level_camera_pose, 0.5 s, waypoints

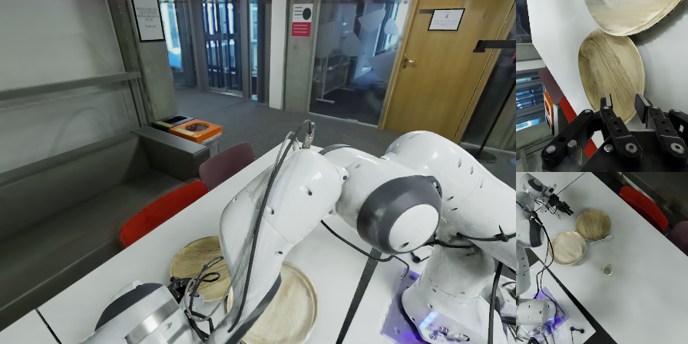R -178 613 396, 21 58 79, -16 81 -56, 36. Camera 717, 0 52 86, 100 -1 0
R455653349521558579484581444036

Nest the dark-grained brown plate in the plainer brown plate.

R452661352520557579486582444036
